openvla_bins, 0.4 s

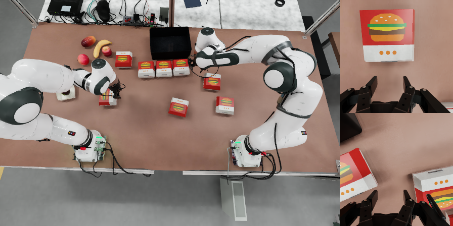R 196 -314 1183, 1 34 94, 95 29 -11, 60. L -354 -136 1138, 0 31 95, -1 -95 31, 59. Camera 1133, 1 -30 -95

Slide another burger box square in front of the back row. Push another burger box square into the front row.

132 137 126 127 145 185 172 127 136 155 127 128 128 167
